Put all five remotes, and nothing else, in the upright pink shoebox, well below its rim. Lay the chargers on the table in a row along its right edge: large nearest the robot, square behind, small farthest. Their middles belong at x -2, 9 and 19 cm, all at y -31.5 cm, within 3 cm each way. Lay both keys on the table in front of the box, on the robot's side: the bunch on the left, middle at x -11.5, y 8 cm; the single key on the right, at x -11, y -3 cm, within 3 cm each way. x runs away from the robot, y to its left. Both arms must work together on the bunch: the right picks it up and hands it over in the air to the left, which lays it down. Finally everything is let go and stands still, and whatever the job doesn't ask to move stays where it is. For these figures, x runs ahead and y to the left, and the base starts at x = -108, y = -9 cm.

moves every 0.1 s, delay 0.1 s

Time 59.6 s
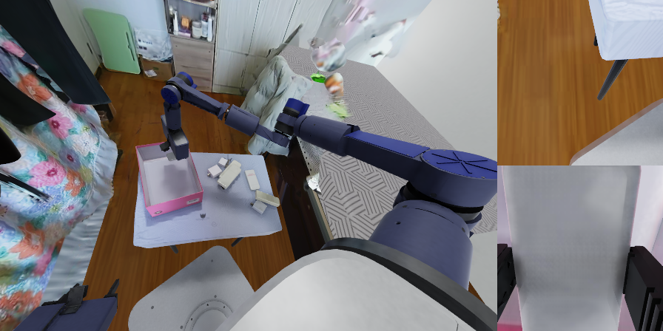C553 R462655355498600501448498585039e551587345 L439659245494577563599499511082e427634119 E460562

R478500485498508498490e471494483
R487499490499505499490e484496490
R495500497e493498496
hold
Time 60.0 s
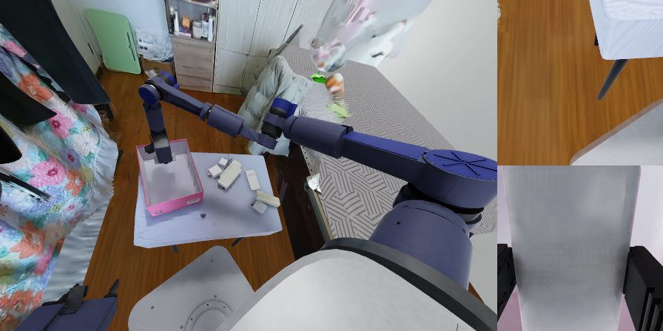C553 R454655350500600499457501590039e540585339 L439659245494577563599499511082e427634119 E460562

hold
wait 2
R500506500
R500511500
R500514500
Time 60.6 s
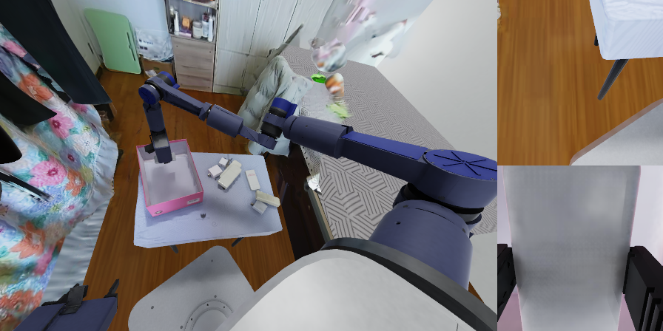C553 R454656351500600499458501591039e540585339 L439659245494577563599499511082e427634119 E460562

R500514500
R501514499
R501514499
R500514500
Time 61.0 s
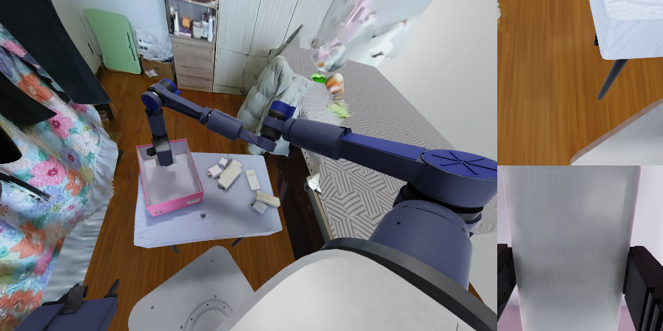C553 R454661351500600499459501591039e540587338 L439659245494577563599499511082e427634119 E460562

R500514500
R500514499
R500514500
R500514500
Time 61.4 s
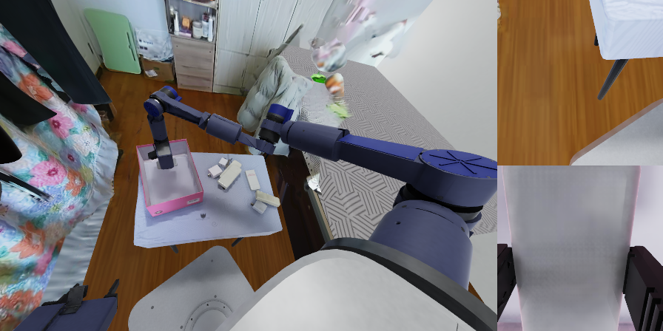C553 R454667351500600499459501591039e539589336 L439659245494577563599499511082e427634119 E460562

R500514500
R500514499
R500514499
R500514499
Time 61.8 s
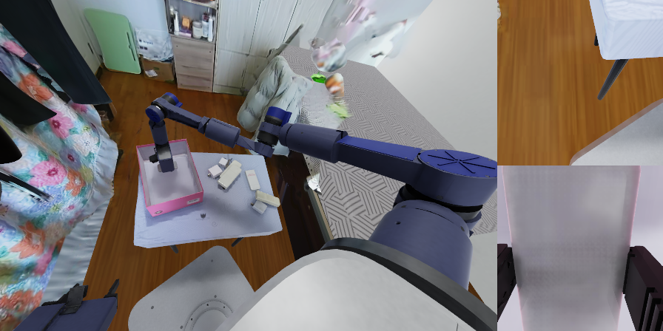C553 R454673351500600499459501591039e539590335 L439659245494577563599499511082e427634119 E460562

R500514499
R501514500
R501514500
R500513500
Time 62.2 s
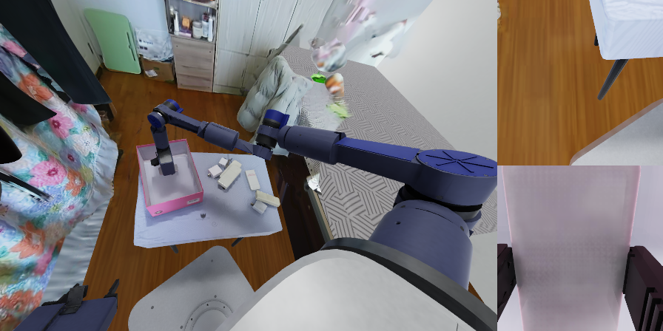C553 R454679351500600499459501591039e538592333 L439659245494577563599499511082e427634119 E460562

R500513499
R500510499
R500507499
R500504500500499500515
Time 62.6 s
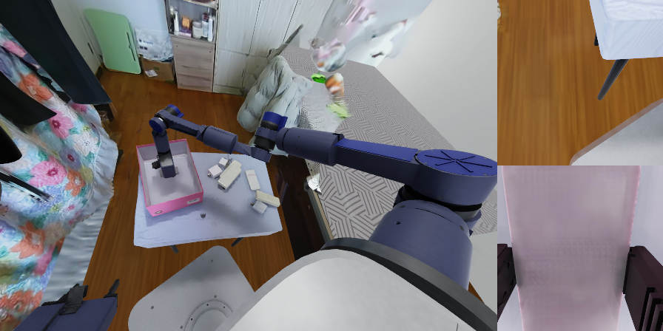C553 R454684351500600500459501591039e537593331 L439659245494577563599499511082e427634119 E460562

R500501500500500500515
R500500500500500500508
hold
hold
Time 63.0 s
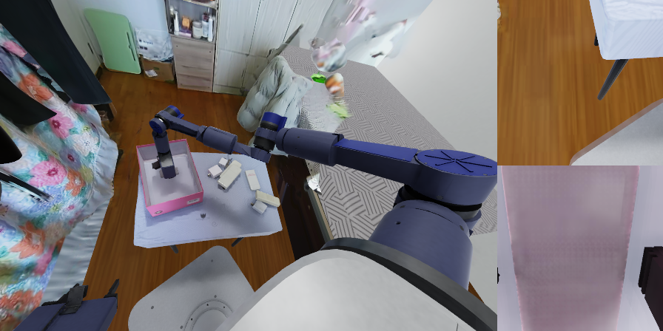C553 R454684351500600500458501591053e537593331 L439659245494577563599499511082e427634119 E460562

hold
R500495500
R500489500
R500487500
R500487500
R500486501500500500514
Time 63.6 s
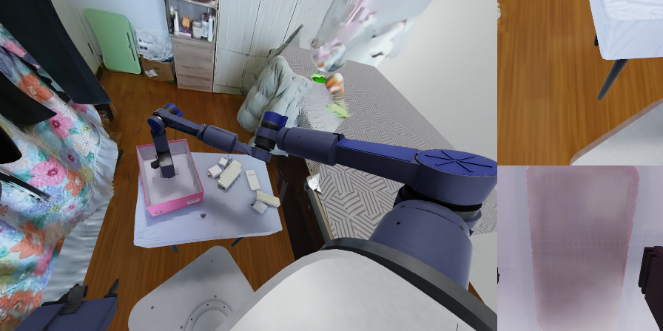C553 R454681350500600499457501591053e537592332 L439659245494577563599499511082e427634119 E460562

R500486501500500500514
R500487501500500500507
R500487501
R500487500
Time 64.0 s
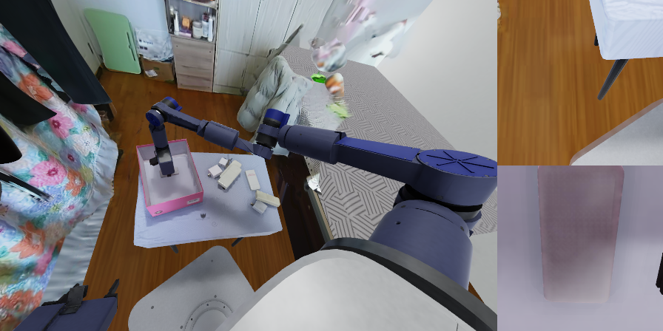C553 R454675350500600499457501590067e538591334 L439659245494577563599499511082e427634119 E460562

R500487500
R501486501
R500486501
R500487501
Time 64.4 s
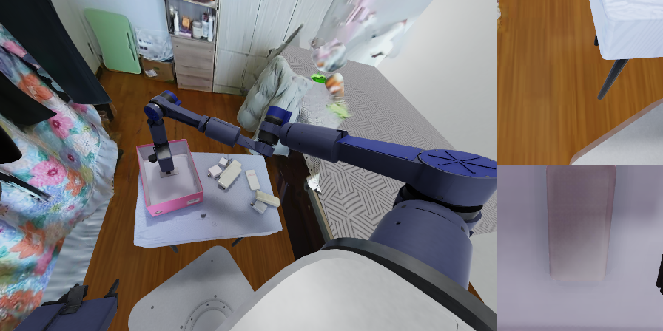C553 R454669350500600499457501590067e539590335 L439659245494577563599499511082e427634119 E460562

R500487501
R500486500
R500486500
R500487501
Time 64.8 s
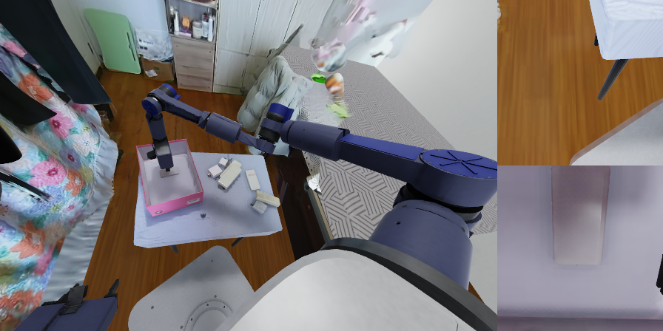C553 R454664350501600499457501590067e539588337 L439659245494577563599499511082e427634119 E460562

R500487501
R500487500
R500486500
R500486501
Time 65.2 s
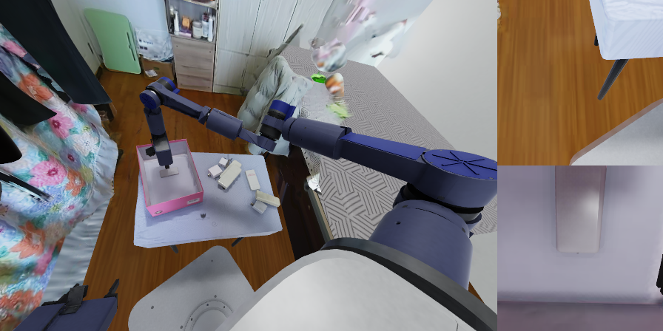C553 R454658350501600499457501590067e539586338 L439659245494577563599499511082e427634119 E460562

R500486501
R500487500
R500487501
R500487501
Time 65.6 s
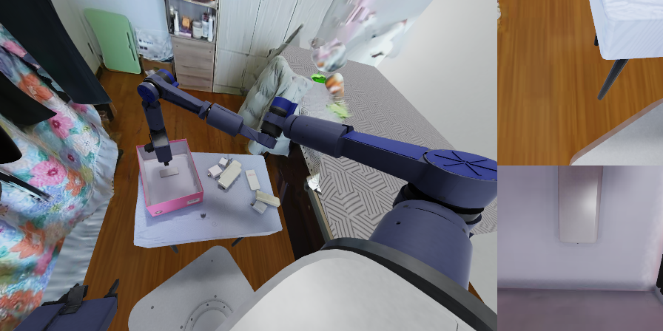C553 R454653350501600499457501590067e539584339 L439659245494577563599499511082e427634119 E460562

R500486500
R500486500
R500486501
R500487501
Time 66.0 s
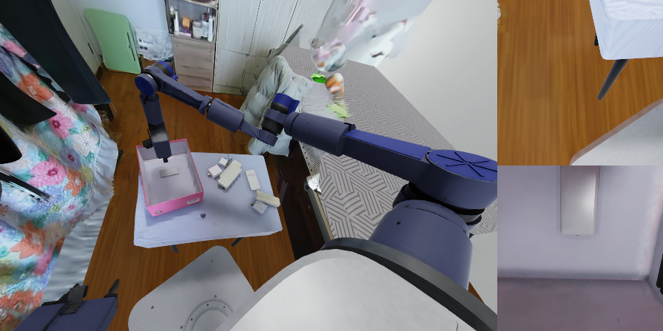C553 R454647350501600499457501590067e539582340 L439659245494577563599499511082e427634119 E460562

R500487500
R500492500
R500497501
hold
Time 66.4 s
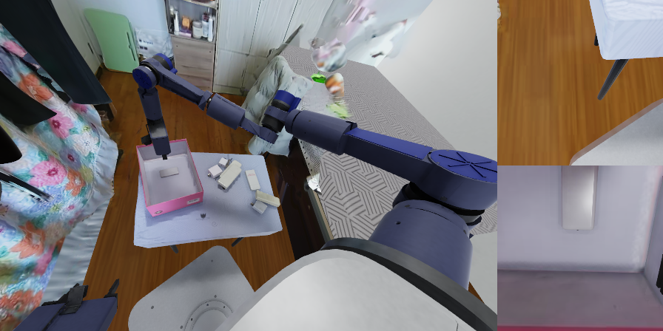C553 R454643350501600499457501590067e539580341 L439659245494577563599499511082e427634119 E460562

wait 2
R502502502e502501501
R508506508500502501500e511503506
R518511517500504502500e523506513
R529517525500504503500e535509519
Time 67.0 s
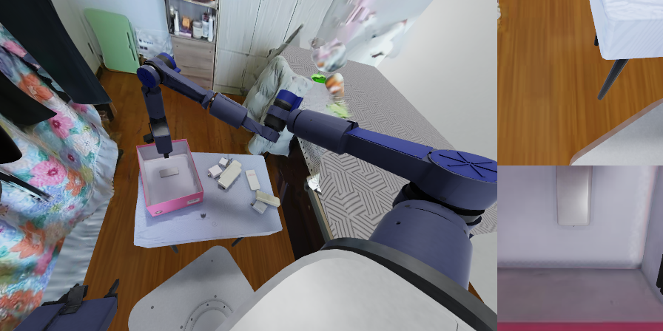C553 R456644353499600499459500591067e543581343 L439659245494577563599499511082e427634119 E460562

R539522529500505503500e547510522
R550525530500506502500e556509523
R560528527499507502500e566507523
R569530522498507502500e575504520
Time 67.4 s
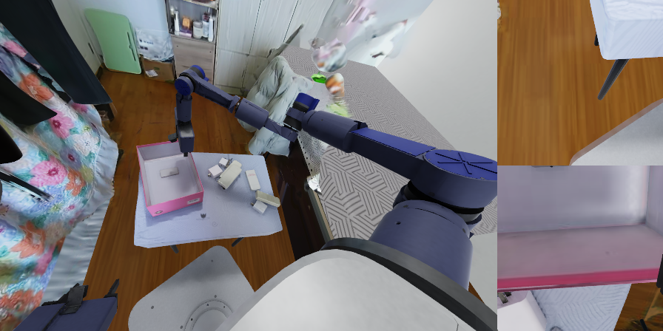C553 R473653364495600499466499594067e563584352 L439659245494577563599499511082e427634119 E460562

R579530514496507501500e582500516
R586528504495508501500e586495510
R591525495494509500500e588488504
R594521484493509498500e585482497
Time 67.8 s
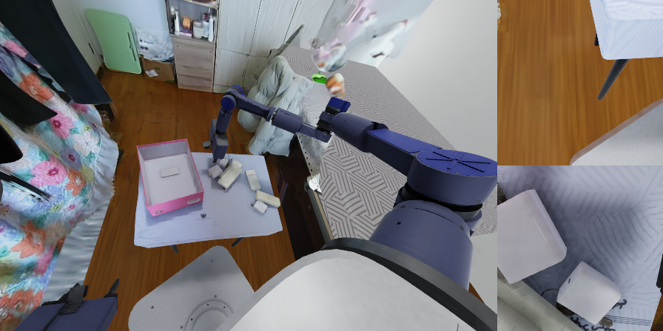C553 R506664368492599494477504597067e597583358 L439659245494577563599499511082e427634119 E460562

R593516474492510498500e581476491
R589510467491510498500e576471486
R584504462490510497500e568467482
R575499458490511496500e559466480
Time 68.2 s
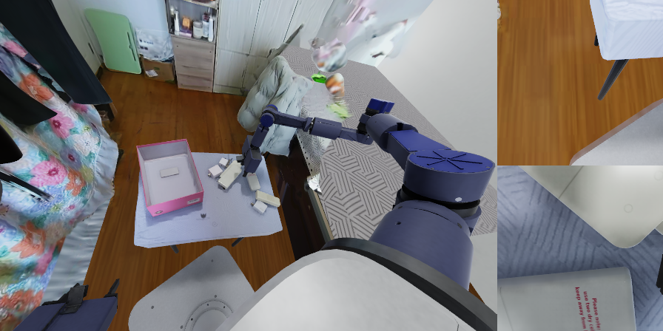C553 R543670356492598483491516598067e630573354 L439659245494577563599499511082e427634119 E460562

R565494458491511497500e550466479
R554492461492509497500e541468480
R542491467494508497500e530473483
R528492476496506498500e521479487
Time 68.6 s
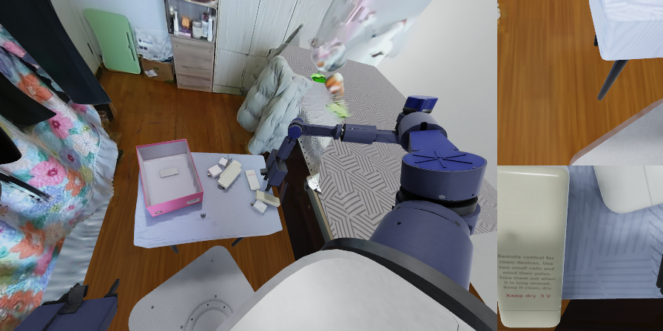C553 R568667340494596472506529596067e649560346 L439659245494577563599499511082e427634119 E460562

R517496486497504499500e512487492
R506499495e505495497
hold
hold
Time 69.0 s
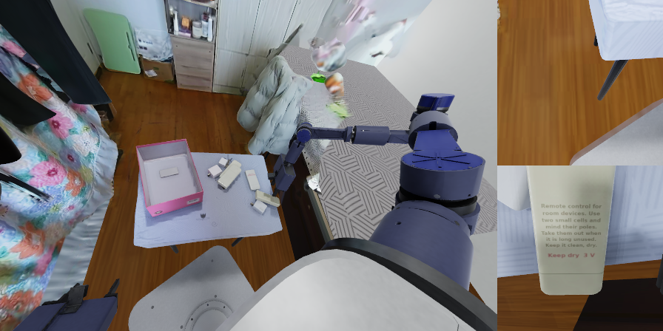C553 R574666335493595469511532594067e654555343 L439659245494577563599499511082e427634119 E460562

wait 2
R499505498
R498510496499499501500
R498512495
R498513495
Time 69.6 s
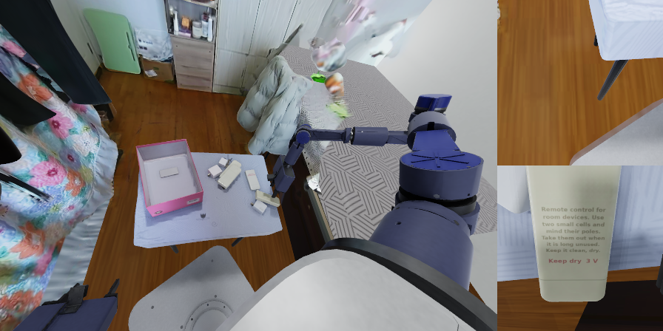C553 R573668333493594468511533594067e653556343 L439659245494577563599499511082e427634119 E460562

R498513495
R498513495499500501500
R497513495
R497513495
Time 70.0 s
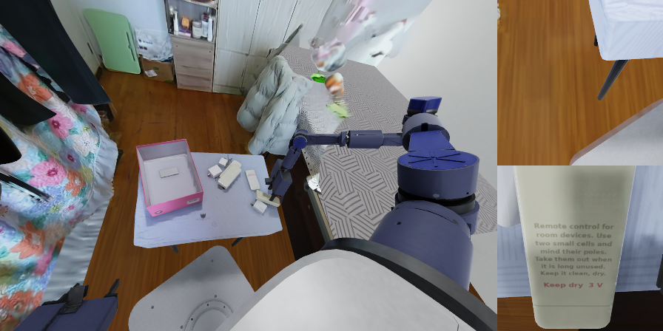C553 R572673331492594467510534594067e652559344 L439659245494577563599499511082e427634119 E460562

R497512495
R497512496
R498509497
R499506497
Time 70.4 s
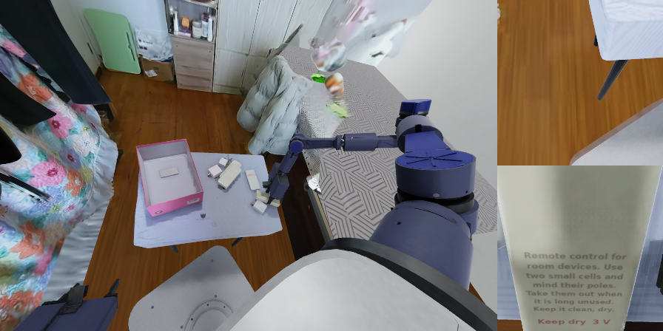C553 R571678330492594467510534594067e650562345 L439659245494577563599499511082e427634119 E460562

R499504498
R499502499
R500501500500500500471
R500500500500500500471
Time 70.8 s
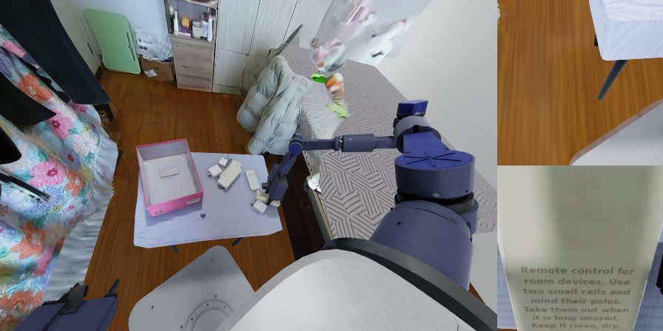C553 R571679329492594467510534594061e650563345 L439659245494577563599499511082e427634119 E460562

R500500500500500500483
R500500500500500500491
R500500500500500500491
R500500500500500500491
R500496500
R500492500
R500489500
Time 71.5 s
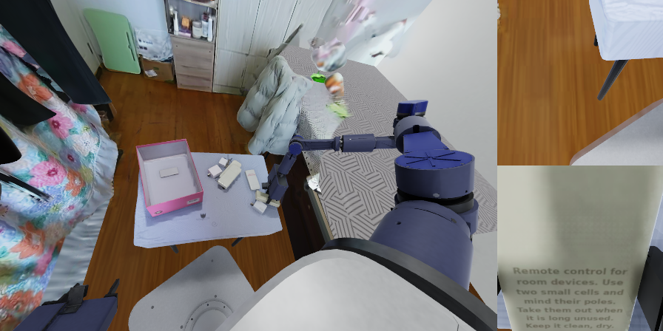C553 R571679329492594467510534594048e650563345 L439659245494577563599499511082e427634119 E460562

R500487501
R500487501500499499490
R500487500501498499490
R499487500503497500490
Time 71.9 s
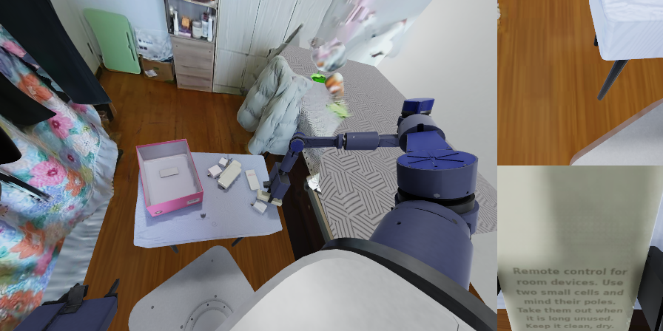C553 R571674328493594466509534594048e651561345 L439659245494577563599499511082e427634119 E460562

R500486501503496499490
R500486501503495499490
R499486501504495499490
R500486501504495499490
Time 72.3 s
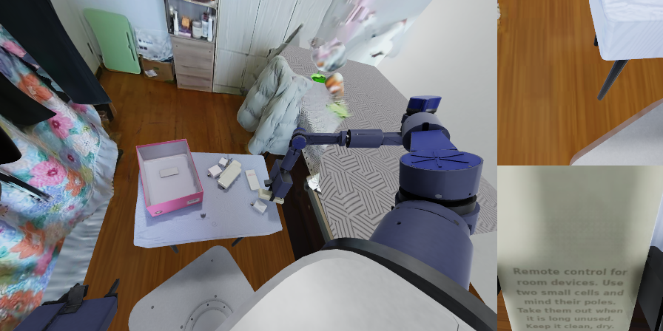C553 R571668328496595470504530595048e651559345 L439659245494577563599499511082e427634119 E460562

R500487501503495499490
R500487501503495499490
R499486501504495499490
R499486501504495499490
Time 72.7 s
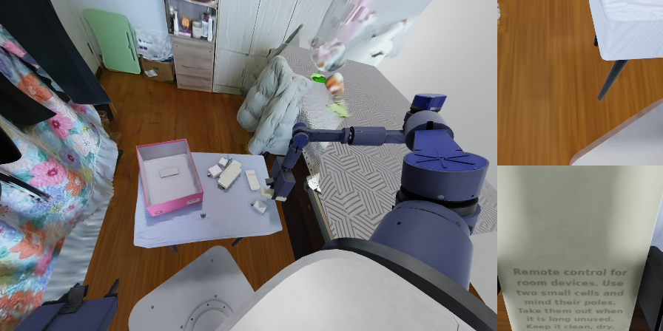C553 R571663328500597475497525597048e651557345 L439659245494577563599499511082e427634119 E460562

R500487501503495499490
R500487501503495499490
R499486501504495499490
R499486501504495499490
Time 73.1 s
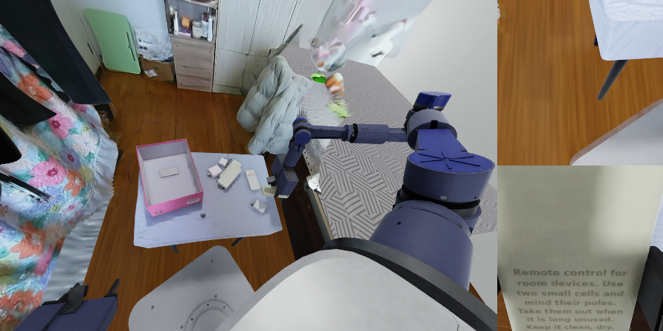C553 R571657329503598480490521597048e651556346 L439659245494577563599499511082e427634119 E460562

R500487500503495499490
R500487500503495499490
R500486501504495499490
R499486501504495499490
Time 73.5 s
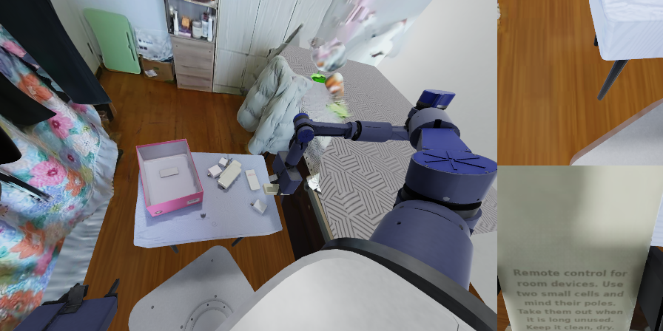C553 R572651329506599485483516597048e650555346 L439659245494577563599499511082e427634119 E460562

R499487501503495499490
R499492501502497499490
R500498500
hold
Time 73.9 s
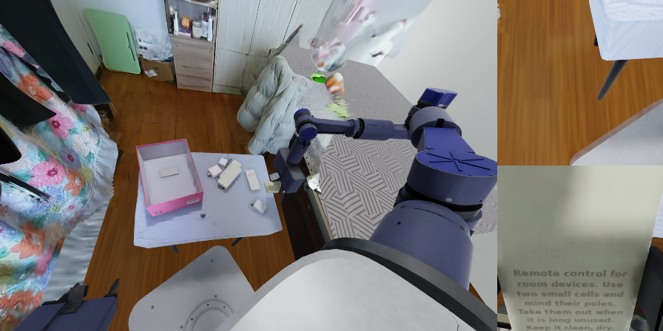C553 R572647329509599489478512597048e650554347 L439659245494577563599499511082e427634119 E460562

hold
hold
R497500503e499501501
R489503511502499501490e492506505
R477506521504497501490e482514511
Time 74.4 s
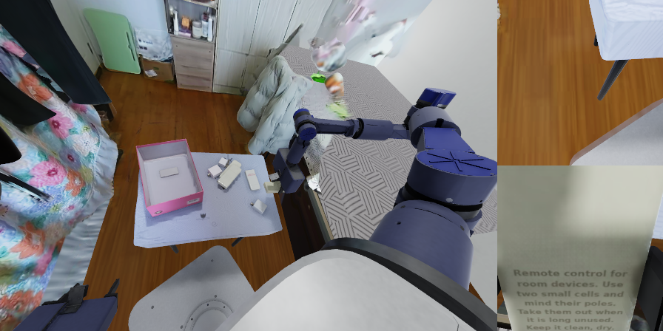C553 R571648330508599490478512597048e648556348 L439659245494577563599499511082e427634119 E460562

R465509529505496502490e471521516
R453510534506495502490e461526519
R442510536507495502490e450531520
R432508535507495502490e441534518
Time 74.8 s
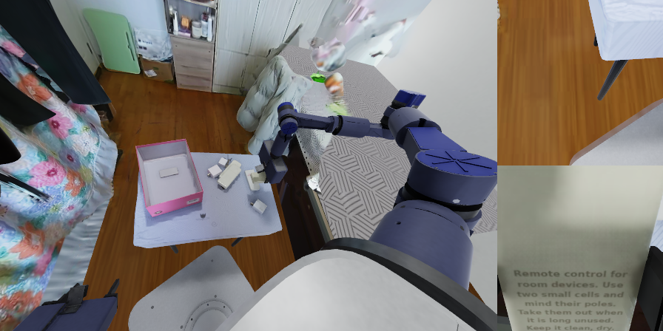C553 R555651343507600499472503596048e635565354 L439659245494577563599499511082e427634119 E460562

R425506531506496502490e434535514
R419505525505496502490e428535509
R416503516505496502490e423533502
R416500505504497501490e419530495
